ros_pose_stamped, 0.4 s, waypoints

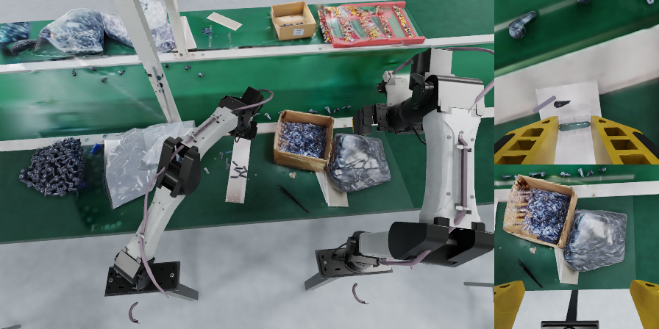R 274 -356 309, 43 2 -90, -2 -100 -3, 94. L 481 -20 28, 35 -6 -94, -29 -96 -5, 28. Camera -122 -8 871, 49 -1 -87, -7 -100 -3
right_pose: {position: {x: 0.2737, y: -0.3558, z: 0.3090}, orientation: {x: -0.975, y: 0.013, z: -0.222, w: 0.013}}
right_gripper: {position: 0.0940}
left_pose: {position: {x: 0.4808, y: -0.0198, z: 0.0283}, orientation: {x: 0.973, y: -0.146, z: 0.180, w: 0.002}}
left_gripper: {position: 0.0277}

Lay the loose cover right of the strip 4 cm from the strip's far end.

right_pose: {position: {x: 0.2739, y: -0.3558, z: 0.3093}, orientation: {x: -0.975, y: 0.013, z: -0.223, w: 0.013}}
left_pose: {position: {x: 0.4780, y: -0.0171, z: 0.0201}, orientation: {x: 0.974, y: -0.147, z: 0.172, w: 0.002}}
left_gripper: {position: 0.0173}
